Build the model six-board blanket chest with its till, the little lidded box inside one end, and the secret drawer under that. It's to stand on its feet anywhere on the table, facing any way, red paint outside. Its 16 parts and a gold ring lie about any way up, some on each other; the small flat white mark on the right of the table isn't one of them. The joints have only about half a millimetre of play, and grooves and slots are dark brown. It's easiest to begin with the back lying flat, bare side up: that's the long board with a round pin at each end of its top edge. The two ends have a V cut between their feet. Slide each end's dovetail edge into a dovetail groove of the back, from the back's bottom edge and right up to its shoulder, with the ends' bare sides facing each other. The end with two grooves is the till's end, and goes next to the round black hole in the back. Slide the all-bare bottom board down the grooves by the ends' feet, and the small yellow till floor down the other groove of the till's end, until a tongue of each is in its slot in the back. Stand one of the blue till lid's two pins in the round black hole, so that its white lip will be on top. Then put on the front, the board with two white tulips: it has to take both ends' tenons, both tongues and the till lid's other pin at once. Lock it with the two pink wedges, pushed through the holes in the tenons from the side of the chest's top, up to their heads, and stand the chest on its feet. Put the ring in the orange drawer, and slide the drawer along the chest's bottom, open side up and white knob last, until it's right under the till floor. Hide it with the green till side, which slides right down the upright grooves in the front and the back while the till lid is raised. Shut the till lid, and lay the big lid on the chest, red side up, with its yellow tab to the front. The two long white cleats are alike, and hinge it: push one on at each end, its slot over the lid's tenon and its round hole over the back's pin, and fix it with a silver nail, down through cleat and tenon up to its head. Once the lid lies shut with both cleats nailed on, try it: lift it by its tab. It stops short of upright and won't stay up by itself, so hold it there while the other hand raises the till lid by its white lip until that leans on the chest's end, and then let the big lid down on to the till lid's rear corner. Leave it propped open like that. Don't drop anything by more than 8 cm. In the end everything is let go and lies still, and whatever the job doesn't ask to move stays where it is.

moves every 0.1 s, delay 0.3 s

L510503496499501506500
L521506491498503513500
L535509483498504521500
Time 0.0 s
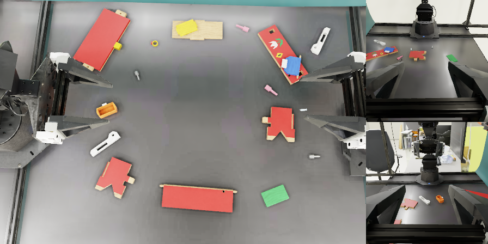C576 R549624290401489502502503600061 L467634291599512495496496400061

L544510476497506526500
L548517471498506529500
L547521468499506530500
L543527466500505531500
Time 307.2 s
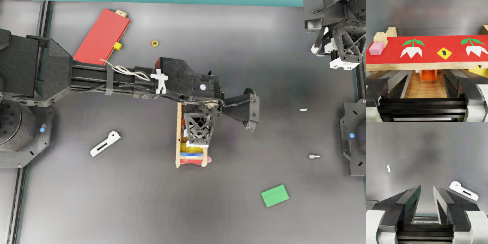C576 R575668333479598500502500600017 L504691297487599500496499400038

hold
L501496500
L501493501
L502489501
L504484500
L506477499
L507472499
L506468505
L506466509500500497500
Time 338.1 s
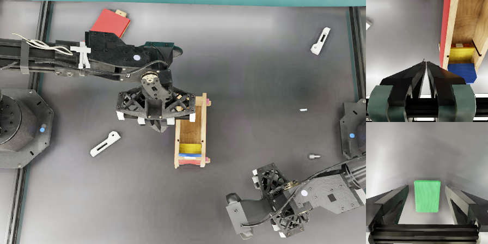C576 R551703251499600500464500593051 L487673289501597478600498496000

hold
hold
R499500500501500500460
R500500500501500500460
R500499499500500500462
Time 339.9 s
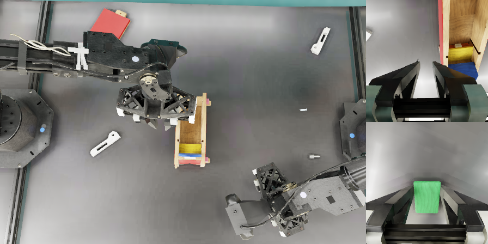C576 R550702252500600504461496592034 L488672290503599484598494482017

R441461484523466524490 L520460487527546482500
R448464485527463522490 L521456484528546483500
R459470484530461517490 L520454481530545483500
R467474483532461514490 L519452479531545484500
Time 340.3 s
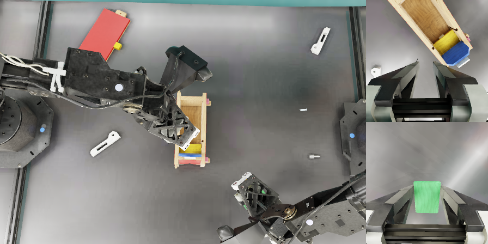C576 R533691249473595519440468573034 L493663287521598505571488431018

R472479483533462512490 L517460476531545487500
R475481484534462510490 L515468474532545489500
R475487490535464507490 L512483471533544493500
R474493497535466505490 L509494468534543496500
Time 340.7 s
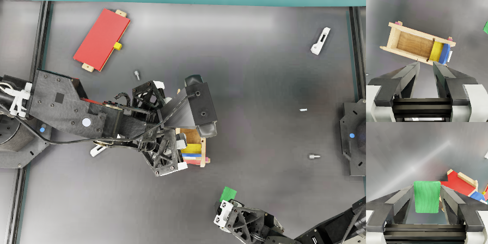C576 R521684245448580530425440529034 L499650283542589518527506404018

R477504514528476500490 L504514466534543502500
R478512530522485497490 L501530467535543506500
R483512535514494496490 L498545467535543509500
R487509530510497497490 L495554467535543510500
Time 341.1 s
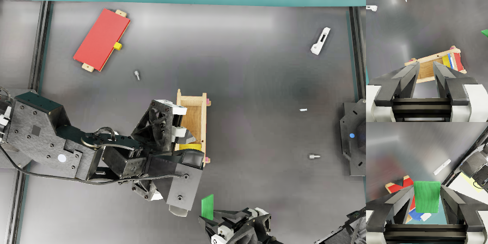C576 R512680241428561532431436467034 L504642274561576521476544413018

R494505516505498498490 L491557467534543511500
R498501507 L488557468533543511500
R499499504 L487552472528538510500
R500498504 L487548476524533508500
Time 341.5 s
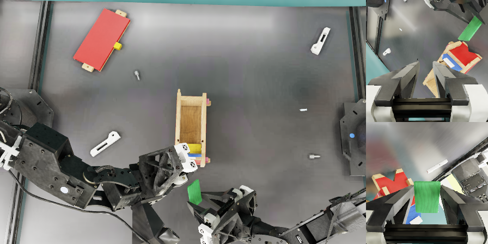C576 R506684250426558534434448445034 L503652264566573518436568464018

R500498505 L495538485515521505500
R500498504 L502531492508511504500
R499498503 L502521497504505502500
R499497503 L500514499502502502500
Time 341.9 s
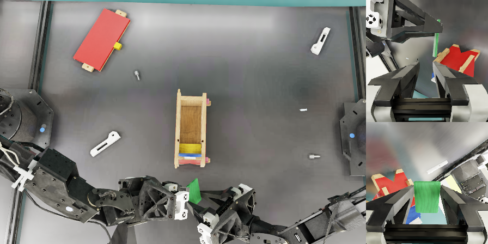C576 R506685250426558533435450443034 L500669254566574512426562526018

R499498502 L499509500
R500498501 L498509500
R500497500 L498510500
R500497500 L499509500
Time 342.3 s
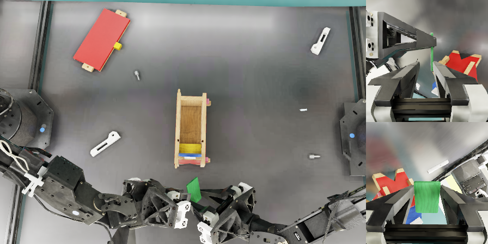C576 R506685251426558534435450443034 L500673252566574510427560534018

R500497500 L498507500
R499497499 L499504500
L499502500
hold
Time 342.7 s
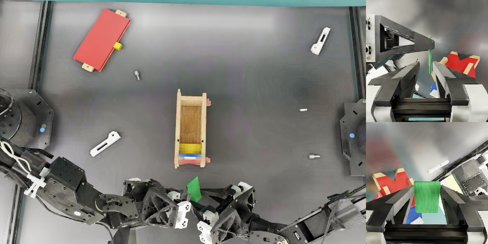C576 R506685251426558534435450443034 L500674252565575511427559534018

hold
hold
hold
L502503501
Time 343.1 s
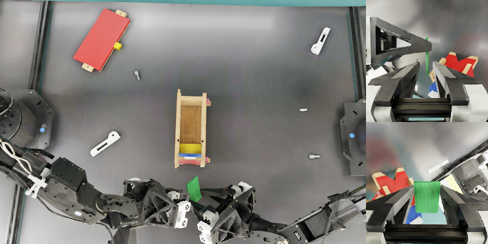C576 R506685251426558534435450443034 L500675252565575511426558534018

L504505502
L503505502
L504504503
L505505504
L505503503
L506503502
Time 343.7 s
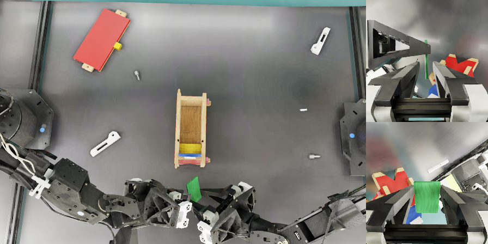C576 R506685251426558534435450443034 L501677252565575511427558534018

L507503502
L506502502
L508500502
L509500501
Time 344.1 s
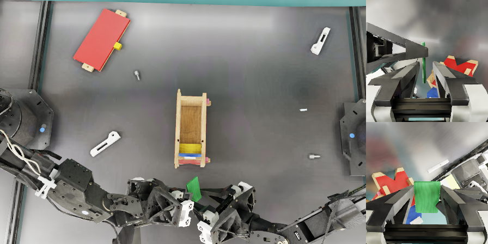C576 R506685251426558534435450443034 L501679253564576511426558535018

L507499501
L506496500
L505495499
L504496500
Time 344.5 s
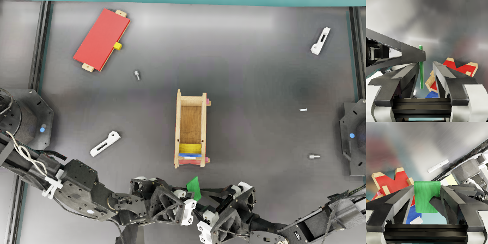C576 R506685251426558534435450443034 L503681253564576511426557535018

L504494500500499498482
L504495500499499499482
L502498500500500500493
hold
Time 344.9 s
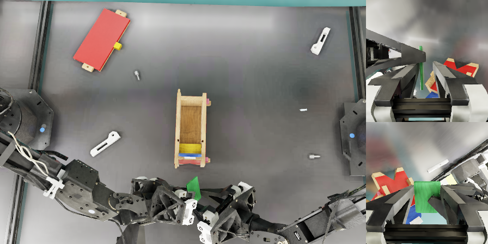C576 R506685251426558534435450443034 L503681253564576511426558535012

hold
hold
hold
hold
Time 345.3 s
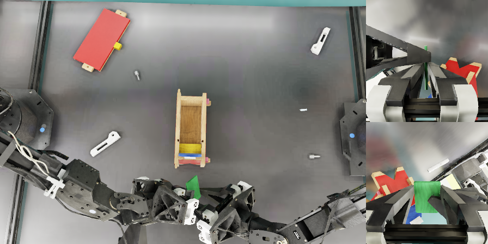C576 R505685252426558534434450444034 L504681253565575511426558534003

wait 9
R501500499500500500516
R501501500500500500516
R501501500500500500514
R500501503
R499500505
R499500505
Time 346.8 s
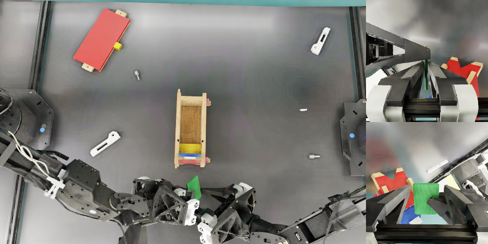C576 R506685251426558534435450443048 L504680253565575511426558535003

R499500505
R499500503
R499500504
R509492497
R518486493
R533481496
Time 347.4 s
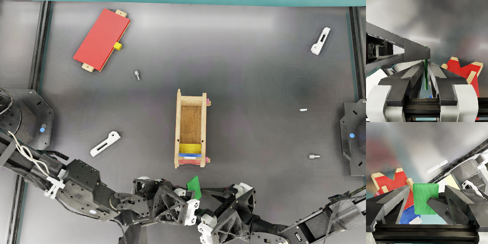C576 R506685251426558534435450443049 L504680253565575511427558535003

R544479499
R545483507 L503486499494497497498
R542488512 L507471497488494493498
R532493509 L512449496481491489498
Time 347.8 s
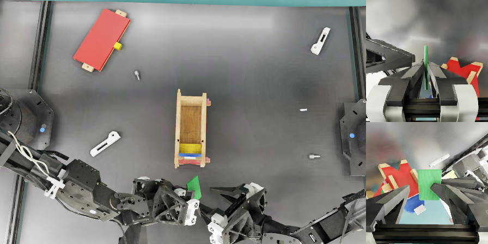C576 R513679251426558535434449445049 L504680253565575511426558535003

R523497507 L515434495477490486498
R513501503 L514423497474489484498
R507503499 L512418499472489483498
R504504498 L508414503469488484498
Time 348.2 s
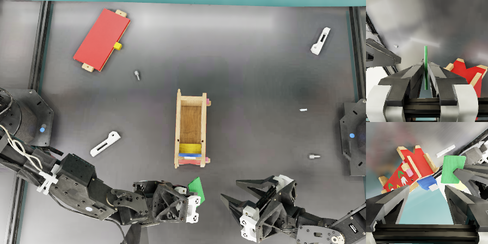C576 R525674255426557534435449444049 L506672252569572506428567520003

R503504497 L505413507467488485498
R503504497 L504436523463480492498
R503504497 L503462535459473500498
R502504498 L503501545461468510498
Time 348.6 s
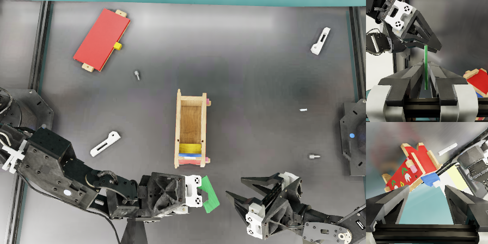C576 R527673256426557535435449444049 L510647251580559494440579485003

R501503499 L501528548465467516498
R501503499 L497545544470469519498
R501502499 L494557540474470522498
R500503500 L490559534476472522498
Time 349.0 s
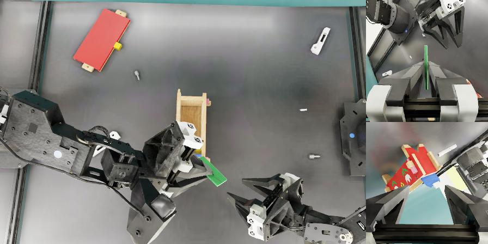C576 R528673255426558534435449444049 L511637261581558494451562439003

R500502501 L487556531478473521498
L487550525480476518498
L486546522483478516498
L490537514489486510498
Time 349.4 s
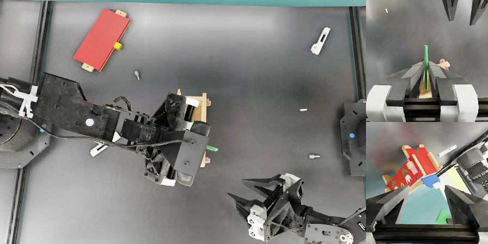C576 R528674255426558534435449443049 L509655277564577500474521406003

L495529507495493506498
L497518501498498503498
L498511501
L499507501
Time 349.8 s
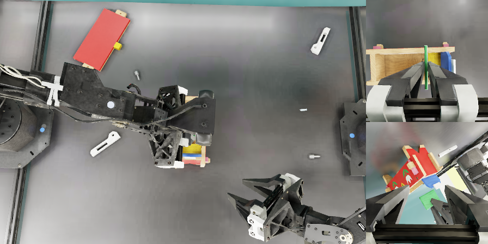C576 R528674255426558534435450443049 L505667283552586499495502400003

L499506502
L498505502
L498505502
L499503502
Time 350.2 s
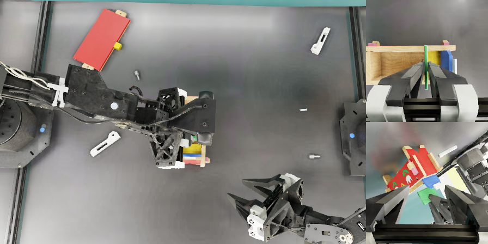C576 R528674255426558534435450443049 L505671283550586498496500400003

L500502501
hold
hold
hold
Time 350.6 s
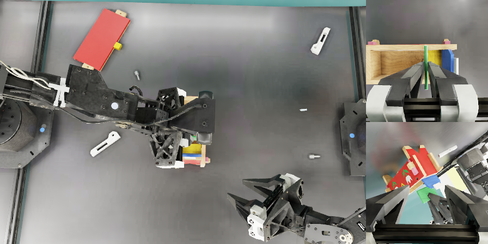C576 R528674255426558534435450443049 L504671284550587498497500400003

hold
L500503500
L500506500
L500508500
L500508500
L500505500
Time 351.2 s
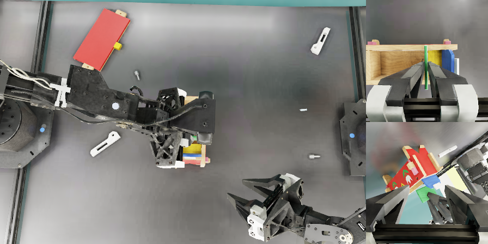C576 R528674255426558534435450443049 L505672284550587498497500400003

L499502499
hold
hold
hold
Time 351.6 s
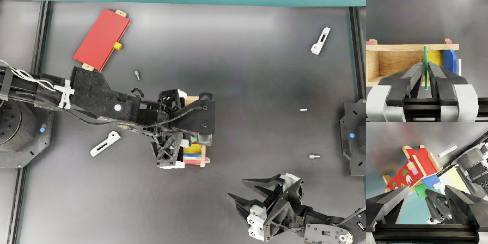C576 R528674255426558534435450443049 L505674284550587498497500400003

L499502500
L500502499
L500502499
L500503499
L499505499
L499506499
L499507499
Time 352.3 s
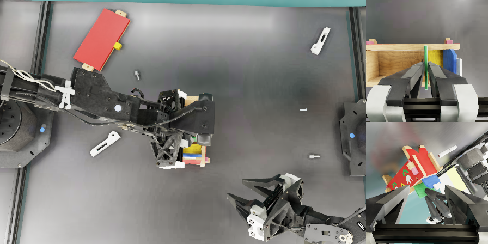C576 R528674255426558534435450443049 L505675284550587498497500400003

L499507499
L499509499
L500509499
L499507499
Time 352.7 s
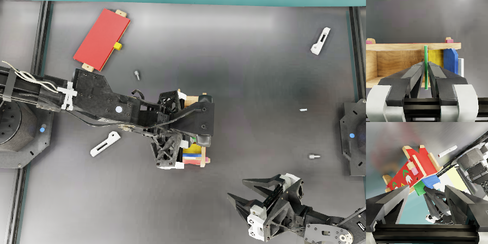C576 R528674255426558534435450443049 L504677284550587498496500400003

L500506499
L499508500
L500507499
L500507499
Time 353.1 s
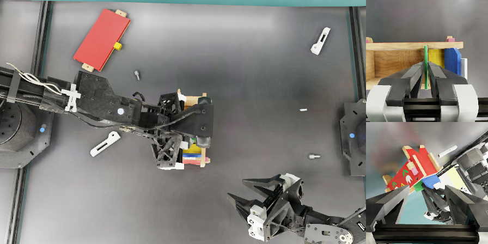C576 R528674255426558534435450443049 L504679284550587498496500400003

L500508499
L500507500
L499507499
L499508500
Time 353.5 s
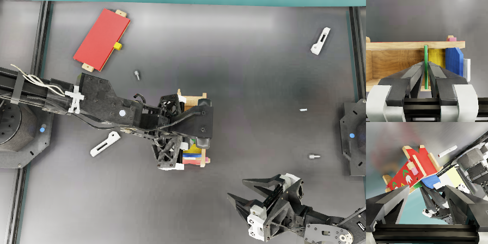C576 R528674255426558534435450443049 L504682284550587498496500400003

L499507499
L500507500
L500508500
L500506500
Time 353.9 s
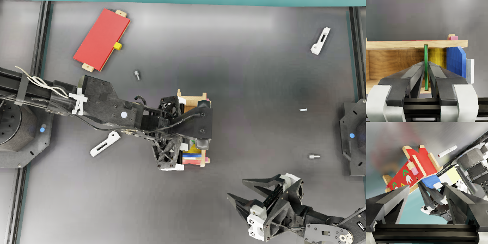C576 R528674255426558534435450443049 L504685284550587498496500400003

L499504500
L499502500
L499502500
L499503500
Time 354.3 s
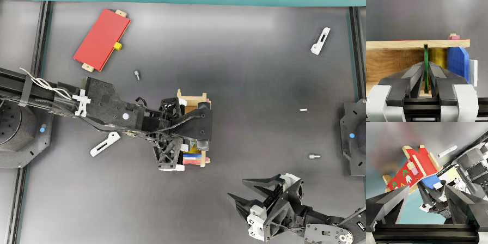C576 R528674255426558534435450443049 L505687284550587498496500400003

L498503500
L498503500
hold
L500500500
hold
hold
hold
L500500500500500500514
L500500500500500500510
L500500500500500500506
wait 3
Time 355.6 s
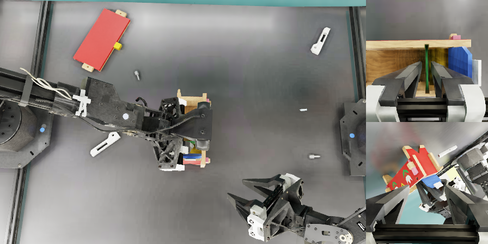C576 R528674255426558534435450443049 L505687284550587498496500400012

L497493500
L493489500
L491481500
L491475500
L495467499
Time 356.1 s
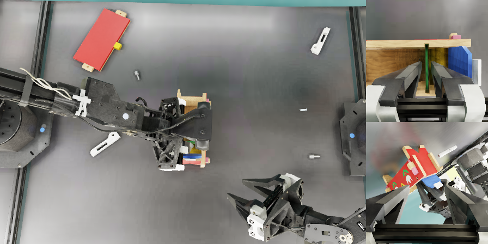C576 R528674255426558534435450443049 L504687284549587498496500400012

L498463499
L503458498500501499500
L507451496500500499500
L509447493500500505500
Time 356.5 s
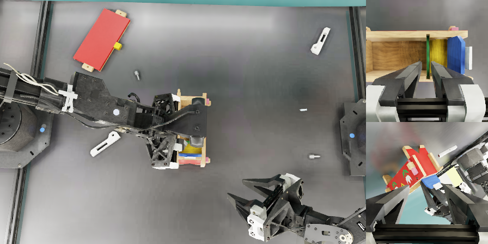C576 R528674255426558534435450443049 L501681284548588499497500400012

L510445489500500510500
L509461482500500519510
L507481475500501526510
L502504472500502528506
